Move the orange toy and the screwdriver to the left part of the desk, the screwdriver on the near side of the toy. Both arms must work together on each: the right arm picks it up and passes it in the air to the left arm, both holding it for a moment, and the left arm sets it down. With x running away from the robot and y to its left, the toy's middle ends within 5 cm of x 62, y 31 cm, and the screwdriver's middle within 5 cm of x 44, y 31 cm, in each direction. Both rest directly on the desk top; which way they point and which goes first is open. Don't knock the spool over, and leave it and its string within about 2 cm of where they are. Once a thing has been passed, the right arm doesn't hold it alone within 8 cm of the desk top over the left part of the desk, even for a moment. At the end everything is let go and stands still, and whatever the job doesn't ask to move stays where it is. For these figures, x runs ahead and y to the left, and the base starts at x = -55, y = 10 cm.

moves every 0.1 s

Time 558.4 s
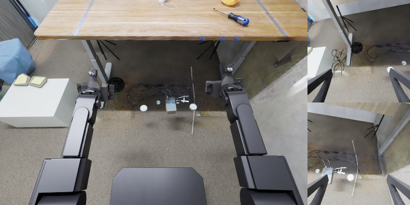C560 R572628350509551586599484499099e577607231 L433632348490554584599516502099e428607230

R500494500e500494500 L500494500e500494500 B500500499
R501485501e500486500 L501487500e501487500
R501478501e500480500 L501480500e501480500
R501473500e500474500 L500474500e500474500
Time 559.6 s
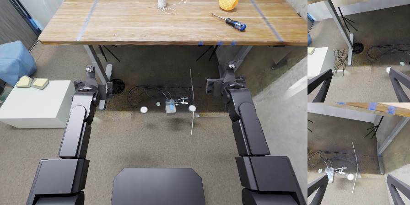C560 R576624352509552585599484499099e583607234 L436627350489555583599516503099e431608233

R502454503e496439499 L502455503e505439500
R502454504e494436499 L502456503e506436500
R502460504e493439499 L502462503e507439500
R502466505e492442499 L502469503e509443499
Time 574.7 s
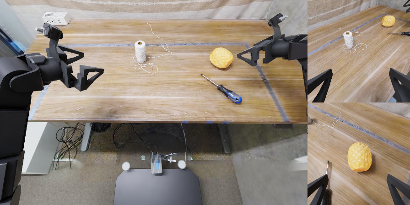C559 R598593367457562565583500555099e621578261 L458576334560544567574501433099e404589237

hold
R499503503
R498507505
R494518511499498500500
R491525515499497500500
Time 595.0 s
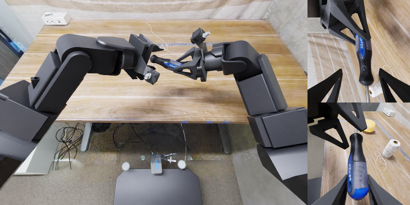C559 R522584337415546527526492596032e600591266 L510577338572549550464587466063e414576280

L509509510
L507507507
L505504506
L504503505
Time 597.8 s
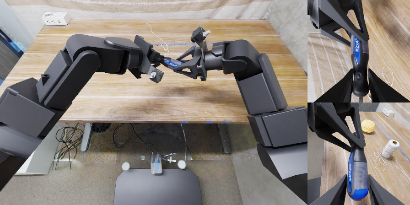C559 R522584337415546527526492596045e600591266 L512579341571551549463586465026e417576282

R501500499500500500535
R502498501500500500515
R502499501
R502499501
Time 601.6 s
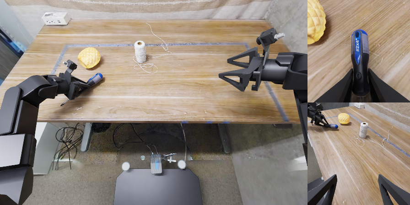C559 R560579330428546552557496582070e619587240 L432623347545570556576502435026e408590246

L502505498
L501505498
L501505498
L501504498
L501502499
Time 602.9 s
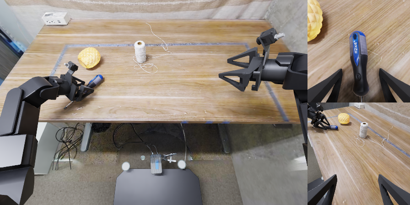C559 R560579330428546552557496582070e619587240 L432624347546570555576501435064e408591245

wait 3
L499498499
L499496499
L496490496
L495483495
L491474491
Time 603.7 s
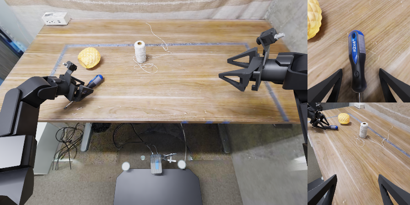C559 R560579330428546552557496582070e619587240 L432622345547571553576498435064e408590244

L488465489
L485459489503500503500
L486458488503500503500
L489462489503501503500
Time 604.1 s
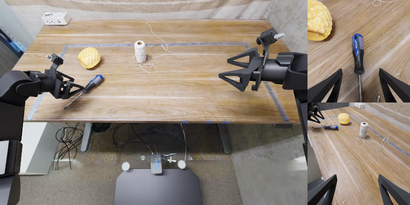C559 R560579330428546552557496582070e619587240 L427610340546571553577498436064e403588240

L491468490503501502500
L494476494
L496482495
L499488497
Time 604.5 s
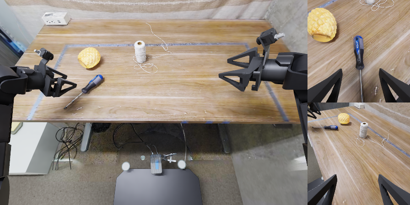C559 R560579330428546552557496582070e619587240 L425604338546570554576499436064e400586239

L499491498
L499494498
L499494498
L499495499
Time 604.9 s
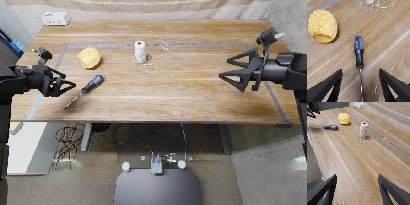C559 R560579330428546552557496582070e619587240 L425602338546570554576500435064e400585238

L500496500
L500498500
hold
hold
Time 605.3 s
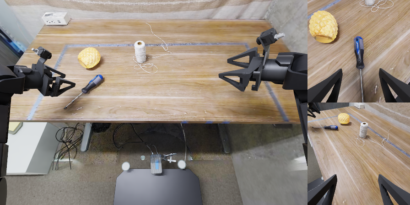C559 R560579330428546552557496582070e619587240 L425602338546570555576501435064e400585238

hold
hold
hold
hold
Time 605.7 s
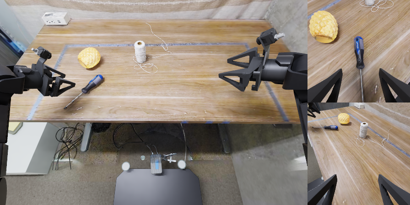C559 R560579330428546552557496582070e619587240 L425602338546570555576501435064e400585238

hold
hold
hold
hold
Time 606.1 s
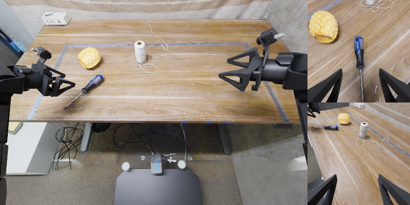C559 R560579330428546552557496582070e619587240 L425602338546570555576501435064e400585238

hold
hold
hold
hold
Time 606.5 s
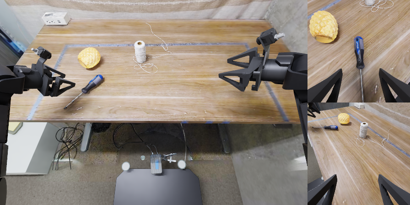C559 R560579330428546552557496582070e619587240 L425602338546570555576501435064e400585238

done
